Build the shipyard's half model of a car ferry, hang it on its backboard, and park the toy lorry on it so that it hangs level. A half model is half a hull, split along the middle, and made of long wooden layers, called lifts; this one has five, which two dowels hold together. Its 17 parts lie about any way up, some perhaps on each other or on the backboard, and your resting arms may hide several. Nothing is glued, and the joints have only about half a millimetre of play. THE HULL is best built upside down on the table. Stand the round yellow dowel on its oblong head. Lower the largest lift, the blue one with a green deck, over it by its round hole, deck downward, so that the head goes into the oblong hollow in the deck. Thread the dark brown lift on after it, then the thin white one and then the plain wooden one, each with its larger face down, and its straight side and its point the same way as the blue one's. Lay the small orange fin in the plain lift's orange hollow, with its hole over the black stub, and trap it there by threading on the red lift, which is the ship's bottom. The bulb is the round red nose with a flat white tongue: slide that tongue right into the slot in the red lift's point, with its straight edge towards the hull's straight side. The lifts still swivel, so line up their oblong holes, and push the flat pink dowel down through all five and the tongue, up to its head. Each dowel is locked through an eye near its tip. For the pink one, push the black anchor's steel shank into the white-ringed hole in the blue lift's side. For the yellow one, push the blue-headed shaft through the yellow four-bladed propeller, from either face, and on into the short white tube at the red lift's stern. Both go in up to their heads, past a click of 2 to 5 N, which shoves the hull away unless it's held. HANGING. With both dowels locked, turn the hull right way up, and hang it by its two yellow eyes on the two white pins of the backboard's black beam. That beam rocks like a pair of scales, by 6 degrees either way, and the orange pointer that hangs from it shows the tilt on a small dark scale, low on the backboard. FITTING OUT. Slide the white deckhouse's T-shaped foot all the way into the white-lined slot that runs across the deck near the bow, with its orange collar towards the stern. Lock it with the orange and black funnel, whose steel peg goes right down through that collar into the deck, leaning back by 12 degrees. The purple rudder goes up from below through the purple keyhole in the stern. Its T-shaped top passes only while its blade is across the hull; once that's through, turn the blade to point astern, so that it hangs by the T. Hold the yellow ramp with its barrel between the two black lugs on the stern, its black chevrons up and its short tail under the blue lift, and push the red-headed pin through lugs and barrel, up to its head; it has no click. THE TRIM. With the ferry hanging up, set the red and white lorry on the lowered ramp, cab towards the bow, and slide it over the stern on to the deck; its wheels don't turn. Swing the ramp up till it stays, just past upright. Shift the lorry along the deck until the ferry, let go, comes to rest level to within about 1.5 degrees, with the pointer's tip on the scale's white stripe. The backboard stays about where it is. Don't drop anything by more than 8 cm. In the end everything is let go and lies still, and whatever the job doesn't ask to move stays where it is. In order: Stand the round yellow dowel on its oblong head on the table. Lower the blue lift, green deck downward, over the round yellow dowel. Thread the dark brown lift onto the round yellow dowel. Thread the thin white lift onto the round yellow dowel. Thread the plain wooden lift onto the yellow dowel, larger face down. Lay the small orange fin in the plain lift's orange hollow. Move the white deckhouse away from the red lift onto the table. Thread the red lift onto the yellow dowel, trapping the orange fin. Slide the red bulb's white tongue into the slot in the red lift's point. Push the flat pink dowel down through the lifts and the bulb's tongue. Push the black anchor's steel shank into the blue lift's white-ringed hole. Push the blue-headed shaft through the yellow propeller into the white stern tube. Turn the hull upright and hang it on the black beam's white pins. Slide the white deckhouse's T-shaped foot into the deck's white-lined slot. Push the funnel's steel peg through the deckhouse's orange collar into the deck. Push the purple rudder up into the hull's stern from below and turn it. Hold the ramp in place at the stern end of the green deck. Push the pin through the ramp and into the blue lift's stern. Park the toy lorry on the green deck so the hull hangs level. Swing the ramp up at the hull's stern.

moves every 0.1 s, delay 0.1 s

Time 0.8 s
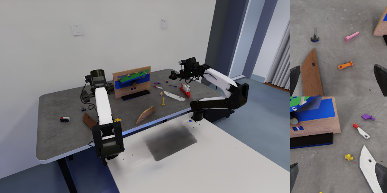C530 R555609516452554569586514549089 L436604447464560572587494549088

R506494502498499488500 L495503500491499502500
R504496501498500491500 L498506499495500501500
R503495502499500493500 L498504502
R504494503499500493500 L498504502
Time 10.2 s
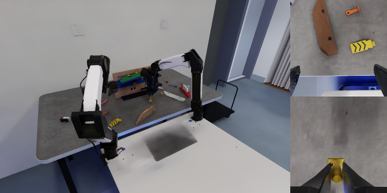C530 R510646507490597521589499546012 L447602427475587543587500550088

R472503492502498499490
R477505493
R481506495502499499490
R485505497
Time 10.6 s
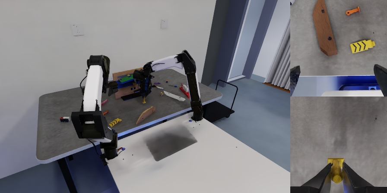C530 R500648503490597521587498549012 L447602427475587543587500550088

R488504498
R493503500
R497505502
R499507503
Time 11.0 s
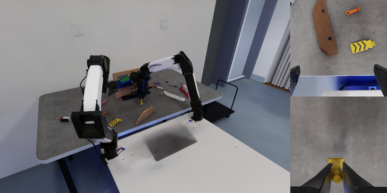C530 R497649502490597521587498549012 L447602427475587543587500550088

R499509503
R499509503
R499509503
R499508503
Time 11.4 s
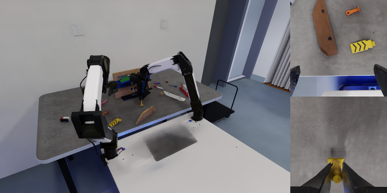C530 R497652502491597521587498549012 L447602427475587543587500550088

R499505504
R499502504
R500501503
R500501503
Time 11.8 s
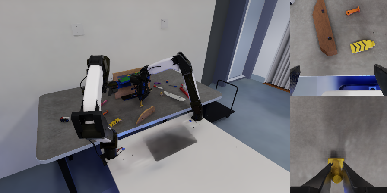C530 R496653502491597521587498549012 L447602427475587543587500550088

R500501504
R500501503
hold
hold
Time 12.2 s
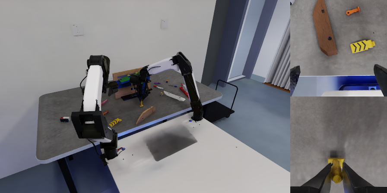C530 R496654503491597523587497549012 L447602427475587543587500550088

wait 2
R499502500
R499505500499499500490
R500506500
R500505499
R500503498
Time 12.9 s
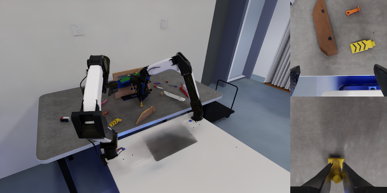C530 R496655503491597523587497548012 L447602427475587543587500550088

R500502498
R500501498
R500501498
R500501498
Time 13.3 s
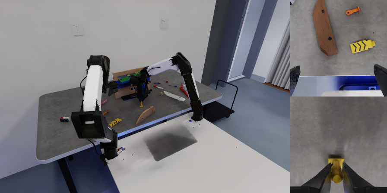C530 R496655503491597523587497549012 L447602427475587543587500550088

R500501498
hold
R500500499500500500514
R500500499500500500513
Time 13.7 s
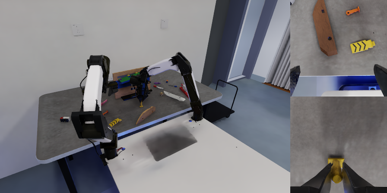C530 R496656503491597522587497549014 L447602427475587543587500550088

R500500500500500500510
hold
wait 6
R500493498 L503501515503503498500
R501485496 L506502530506506496500
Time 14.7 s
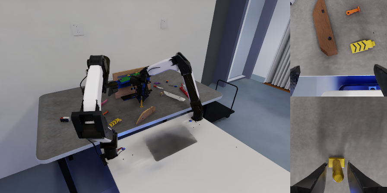C530 R496655503491597522587497549023 L447602428476586544587499549088

R503480495 L509502541509509495500
R503485497 L507501531507507496500
R506484498500503504517 L507500531507508497500
R508479498501504507517 L508500535508509497500
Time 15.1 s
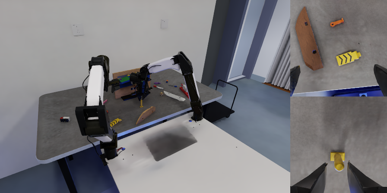C530 R497650501490597522587498549032 L449603439484583553591491542088

R507473498501505510508 L510501542510511496500
R503483499501504507500 L507499530508508497500
R505487499500505509500 L507498530509508498500
R509486499500506512500 L507498535510510498500
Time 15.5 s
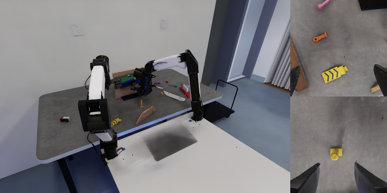C530 R500643500482595524589506545040 L451604451492578562594485532088

R508482500501507514500 L508499539511511498500
R507483501501508516500 L509497540513512498500
R508486501501508517500 L509496541514513499500
R505487502500507514500 L508496533512511499500
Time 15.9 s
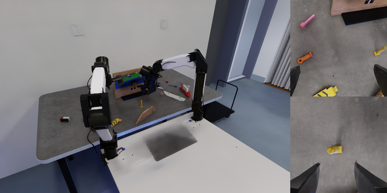C530 R505638500466590527590522538040 L454605465503569573596479516088

R500489505500507515500 L508495533513512500500
R499491507501508518500 L508495536515515501500
R493490510501509521500 L509495537517516502500
R487489514501510522500 L510493535519517502500
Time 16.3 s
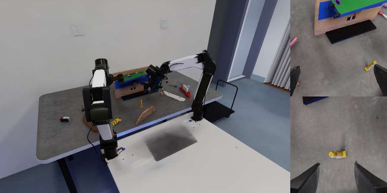C530 R505636502452582531587540529040 L456605477514557581598478498088

R482490518502510522500 L510492531519517503500
R480490520502510522500 L509492527519516504500
R477489524502510523500 L509493522519515505500
R476490527502510523500 L509493519519516506500
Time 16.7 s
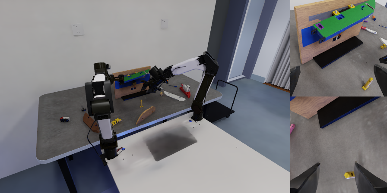C530 R499634509437567540577560520040 L459604487528539588596485476088

R477490527503510523500 L509494515519516507500
R479488527503509523500 L509494511519515507500
R484486528503509523500 L506494506513510505500
R488485528503509523500 L504495503506505503500
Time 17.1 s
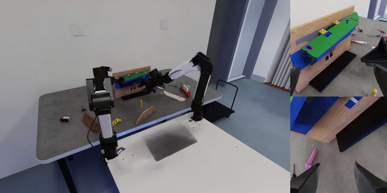C530 R492633519428548549561578513040 L462603491540524589591498460088

R492484525504509523500 L502497501502502501500
R495484523504508523500
R500482523504508523500
R504481522504508523500
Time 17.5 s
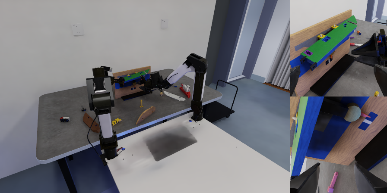C530 R490631527423526558540591511040 L462603491540523589591500459088

R507480519504507522500
R509482515504505519500
R509484511504504516500
R508487507503503512500
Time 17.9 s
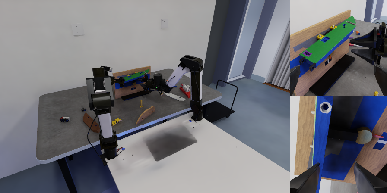C530 R493626534424506565519597513040 L462603491541523588591500458088

R507489505502502510500
R507491505502502508500
R507493504502502508500
R507493504502502507500
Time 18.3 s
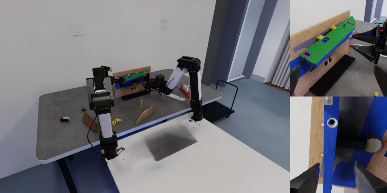C530 R495623535426497567509599514040 L462603491541523588591500458088

R508493504502502507500
R506494503501501505500
R503496501501501503500
R501498500
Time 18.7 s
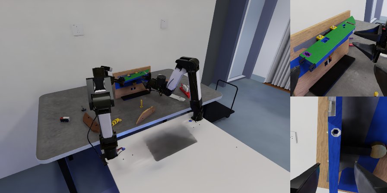C530 R497622536427491568503599516040 L462602491541523588591500458088

hold
hold
hold
R493497506
R487496512
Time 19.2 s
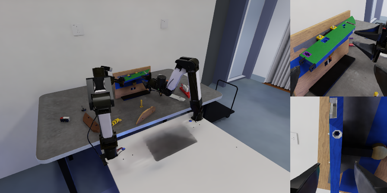C530 R496621537428490568502599516040 L462602491541523588591500458088

R489499511
R491501509
R490500509
R489500509
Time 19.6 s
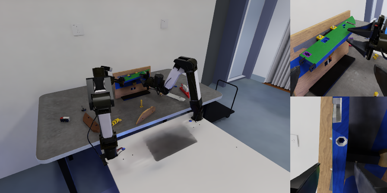C530 R492619541428490569502599517040 L462602491541523588591500458088

R493502505
R495502504
R495501505
R494500505
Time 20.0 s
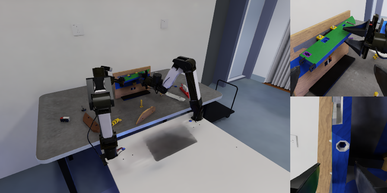C530 R489619543428490569502599516040 L462602491541523588591500458088

R494501504
R494501505
R494501505
R496501503
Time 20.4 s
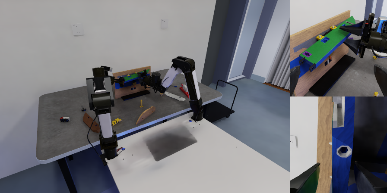C530 R487619545428490569502599516040 L462602491541523588591500458088

R498502501
R498502500500499500460
R499502500500499500460
R499501500500499500476
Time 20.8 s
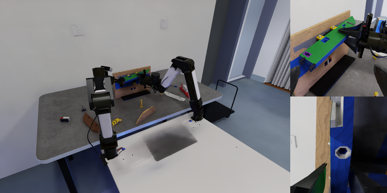C530 R487620545428491569503599516015 L462602491541523588591500458088

R499499500500499500486
R499499500500499500486
R499500500500499500486
hold
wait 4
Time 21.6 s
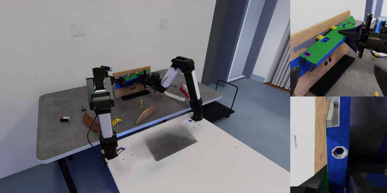C530 R487620545428491568502599516015 L462602491541523588591500458088

hold
R499499499496499501490
R499498499493500501490
R499498499491500501490
R500498500490501502490
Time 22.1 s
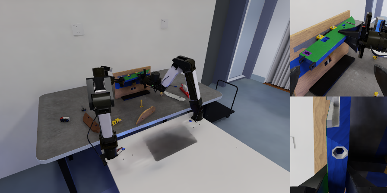C530 R487620545427495568502600509015 L462602491541523588591500458088

R500497500491501502490
R500495500493501502490
R500492500496501501490
R500489500
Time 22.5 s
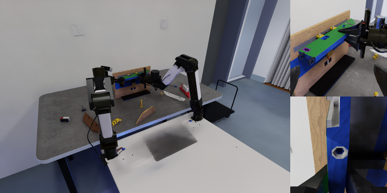C530 R487619545427501569501600499015 L462602491541523588591500458088

R500484500
R500480500502501502490
R500481500502501503490
R501482500503501505490
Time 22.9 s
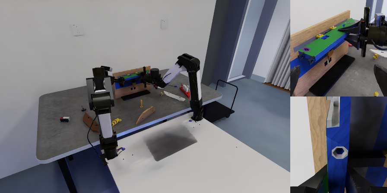C530 R487619545428506569504600497015 L462602491541523588591500458088

R501482500504501505490
R501482500504501505490
R500482500504501505490
R501482500504501505490
R501482500504501505490
R501485500503501504490
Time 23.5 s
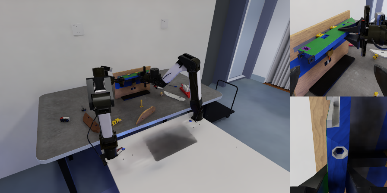C530 R487613545427499569499600500015 L462602491541523588591500458088

R501502501
R501513501498501496490
R501511501498501497490
R501508501
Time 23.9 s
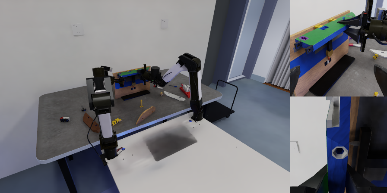C530 R487613545427498569499600501015 L462602491541523588591500458088

R500504501
R500502501
hold
hold
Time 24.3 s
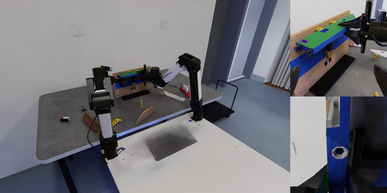C530 R487614545428500569500600500015 L462602491541523588591500458088

hold
R506500490
R512500481
R513497473498499504490
R512494471496498508490
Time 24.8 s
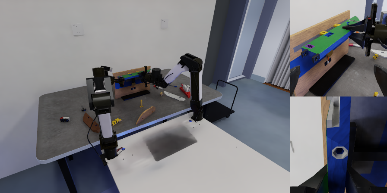C530 R490615539428501569500600498015 L462602491541523588591500458088

R507494473492496512490
R502494476489494514490
R499494480487493516490
R497495481486493516490
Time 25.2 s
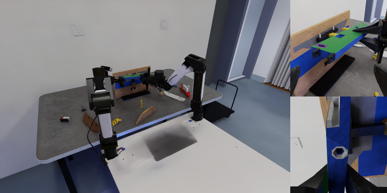C530 R492615530424499565486598485015 L462602491541523588591500458088

R496495482486493515490 L512505507505499498482
R496494484487493514490 L524510515510497496482
R498494488490494511490 L523509515510496496490
R498495486489493512490 L522501509512495493500
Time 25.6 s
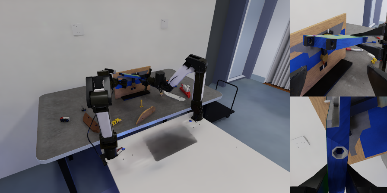C530 R491614525420497560473591468015 L470607495541515590591501458071

R497495483487492513490 L527498503515495491500
R497494481485491514490 L530497496515496488500
R497494481485491514490 L526493490515496486500
R498494481484491514490 L521489484514497484500
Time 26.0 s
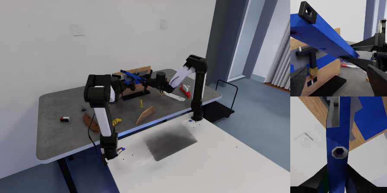C530 R490614519416495554464579451015 L481607494539494592592496461071

R498494481484491514490 L518489480513498484500
R499494481483491514490 L509491487508498489500
R499494481483491513490 L501495495503498495500
R499494480483491513490 L498500499
